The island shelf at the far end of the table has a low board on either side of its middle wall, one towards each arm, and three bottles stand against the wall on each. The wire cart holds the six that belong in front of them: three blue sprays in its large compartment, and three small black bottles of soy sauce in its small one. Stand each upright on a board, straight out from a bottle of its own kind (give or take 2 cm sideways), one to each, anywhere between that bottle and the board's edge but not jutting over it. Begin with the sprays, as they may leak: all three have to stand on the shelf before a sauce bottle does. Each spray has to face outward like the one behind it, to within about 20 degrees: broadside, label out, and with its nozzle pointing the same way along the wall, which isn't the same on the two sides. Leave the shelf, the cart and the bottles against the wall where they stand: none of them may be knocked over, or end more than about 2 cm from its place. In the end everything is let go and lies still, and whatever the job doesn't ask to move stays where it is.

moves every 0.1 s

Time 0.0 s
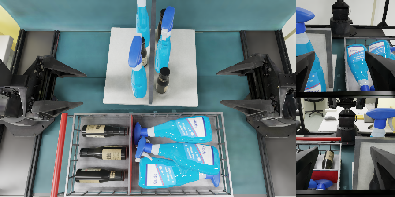C574 R534590285400498496496503600063 L458597289600503499499501400064

L504501504494498503500
L508501508489497507500
L511499511484495509500
L513496513483494510500
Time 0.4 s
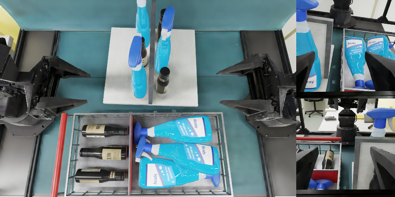C574 R535590285400498496496503600063 L460599291599514502504487401064

L513495513482493510500
L513494512482493510500
L513494511482493509500
L513495510482493509500
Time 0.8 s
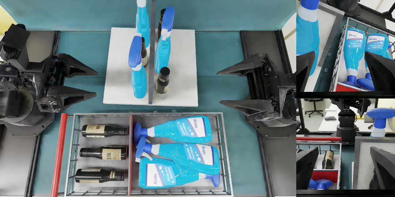C574 R535590285400498496496503600063 L464601294596529505515466407064

L512495509483492509500
L513494508484492509500
L513494508485492509500
L512494508485492509500
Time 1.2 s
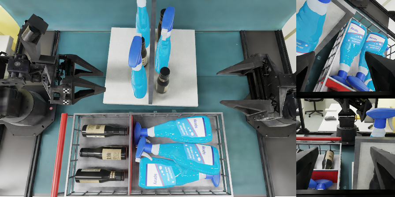C574 R535590285400498496496503600063 L468602295591542506528451418064

L512495506485491509500
L513495505485490509500
L513494502485490508500
L513495500486490509500
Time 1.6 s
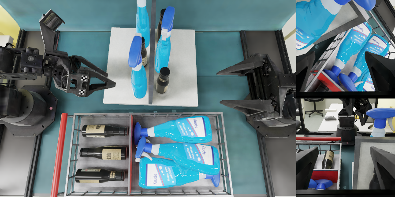C574 R535590285400498496496503600063 L472604297582557508549439438064

L514495497486490509500
L514495495487490508500
L514495493487489508500
L514495491487489508500
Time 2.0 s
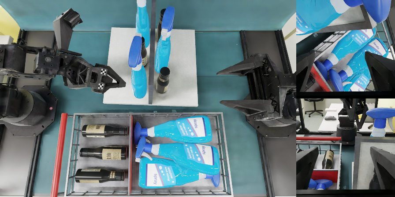C574 R535590285400498496496503600063 L477606296572569508566437459064

L514496489488489508500
L514497490488488508500
L514496487489487507500
L513496486489487507500
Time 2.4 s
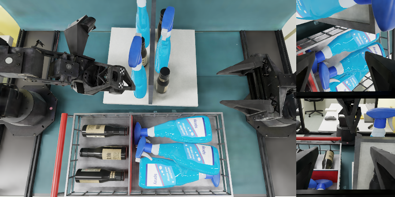C574 R535590285400498496496503600063 L481608292562578508577440479064

L513496485490487508500
L513496485490486508500
L513496484490486507500
L513497484489485507500
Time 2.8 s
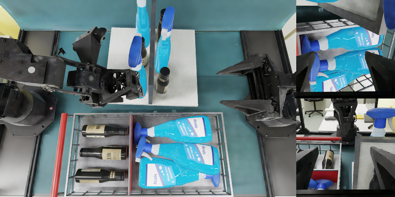C574 R535590285400498496496503600063 L486611287550586507586449503064

L513498484490485508500
L512498483490485508500
L512497482489485507500
L512497482489485507500
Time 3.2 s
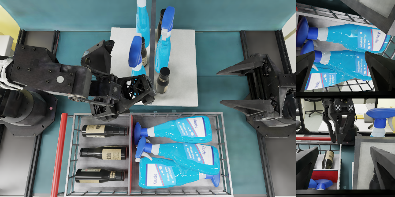C574 R535590285400498496496503600063 L491614281538592505588462528064

L512497482490485507500
L512498481490484507500
L512497481490484507500
L511496481489484507500
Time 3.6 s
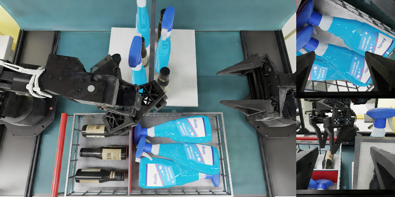C574 R535590285400498496496503600063 L496618275525597500582479553064

L511496482489484507500
L511497482489484507500
L511496483489484507500
L512497483489485508500
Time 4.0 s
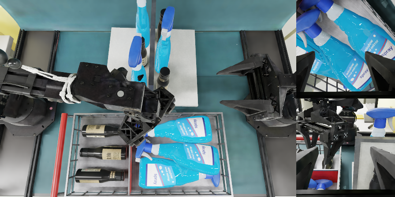C574 R535590285400498496496503600063 L500621269515599493572494569064

L512497486489485508500
L512497487489484507500
L512498490489483507500
L513499492489483507500
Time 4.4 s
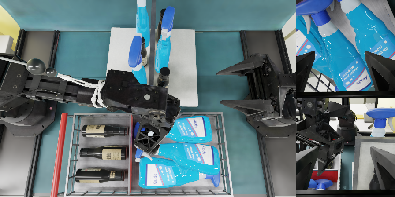C574 R535590285400498496496503600063 L506627263504598482553514583064

L514500494488483507500
L514501494488483508500
L514503494488483507500
L514504493488484507500
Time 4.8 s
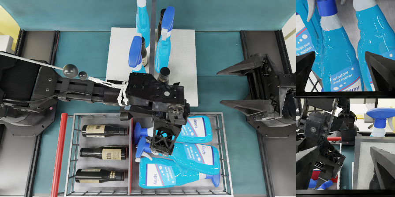C574 R535590285400498496496503600063 L511634260496595469532530590064

L510497495491490503500
L505495496494494501500
L503494496496496499500
L503495495497497498500
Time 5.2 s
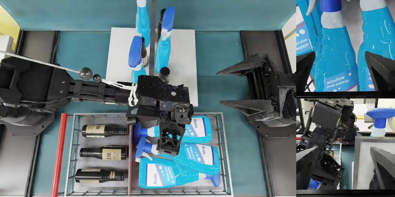C574 R535590285400498496496503600063 L513639259495593464523537590064

L501495495498498498500
L500494496498498499500
L499493496498498499500
L499493496497498499500
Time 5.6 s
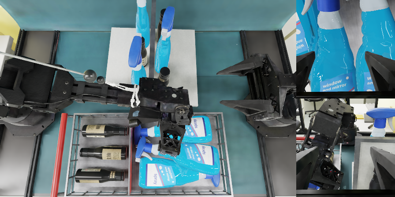C574 R535590285400498496496503600063 L514642258495593463521538590064

L499493496
L499492495
L499490496
L499487497
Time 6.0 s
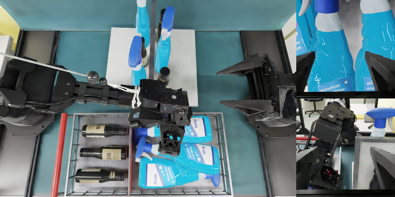C574 R535590285400498496496503600063 L514645258495592462520538590064

L499485497
L499484497
L499483497
L499485498
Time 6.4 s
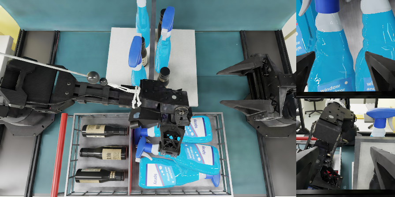C574 R535590285400498496496503600063 L514645258495592461520539590064

L499484497
L499485498
L499489499
L500494499
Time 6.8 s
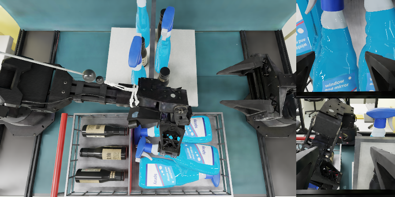C574 R535590285400498496496503600063 L514642257496592461520539590064

L500496499
hold
hold
hold
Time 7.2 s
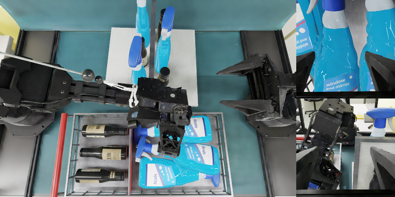C574 R535590285400498496496503600063 L514641257496592461521539590064

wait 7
L499507493500500501489
L498514487501500502489
L497522486501500502494
L496527487
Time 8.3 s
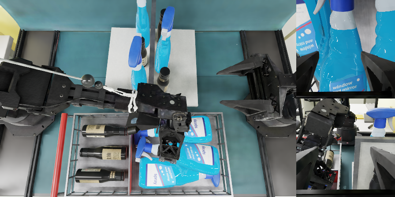C574 R535590285400498496496503600063 L514642254497592461521539590054

L497529493
L497528496
L497526497
L497523497
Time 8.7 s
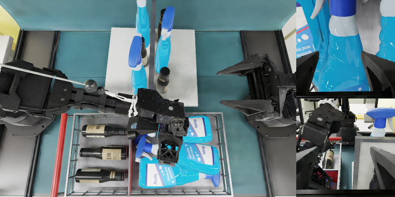C574 R535590285400498496496503600063 L514647251497592461520539590054

L497523497
L496523496
L496522498
L496522497500501503500
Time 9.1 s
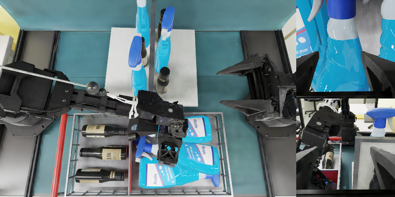C574 R535590285400498496496503600063 L514649251498592461520538590054

L495521496500501503500
L495519496500501503500
L494519496500502504500
L495515495500502503500
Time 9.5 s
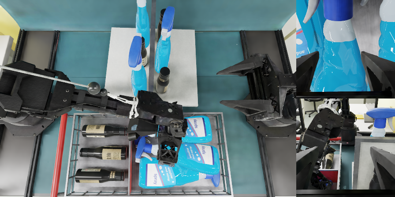C574 R535590285400498496496503600063 L514651251498592461520539590054

L496514495501502503500
L496510496
L498506499
L500502501
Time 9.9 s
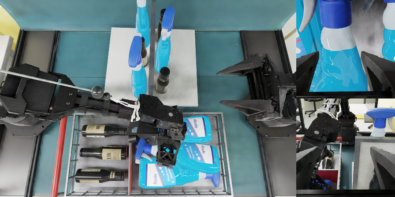C574 R535590285400498496496503600063 L513654249495592462520539590054

L500502502
hold
L500501502
hold
hold
L500501502
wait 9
L500501501500500500460
L500501500500500500460
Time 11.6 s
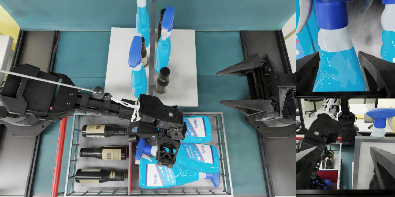C574 R535590285400498496496503600063 L512655250494592462520538590047

L500499499499500500460
L500499499499500500460
L500499498499500499460
hold
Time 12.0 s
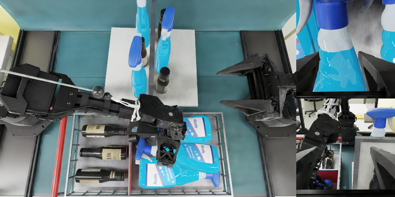C574 R535590285400498496496503600063 L512655250495592461520539590047

hold
hold
L501498500
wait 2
L501487503500500498490
L501474505499500497490
L501454505499500494490
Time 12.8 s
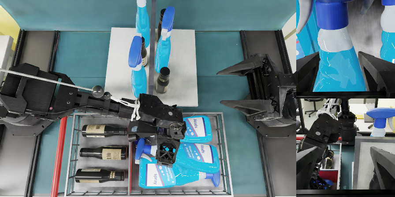C574 R535590285400498496496503600063 L512654250494592461520539590047

L502434505498500491490
L504417504497500488490
L505410501496500487490
L505407499496500485490
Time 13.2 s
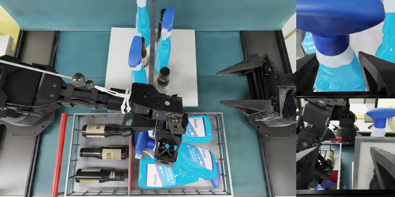C574 R535590285400498496496503600063 L512636252500592460523539589047

L504429498497500488490
L503429498496500488490
L503427498496499488490
L502417498496499486490
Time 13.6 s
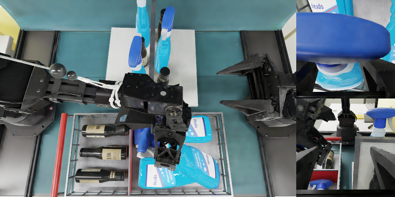C574 R535590285400498496496503600063 L512620251505591458525539588046

L502434500497499488490
L501453501497500491490
L501468501498500493490
L501473501498499494490
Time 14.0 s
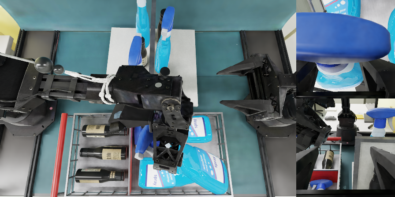C574 R535590285400498496496503600063 L513612251509590457527539588046

L501475502498499494490
L502475501498499494490
L501477501498499494490
L500483501499499496490
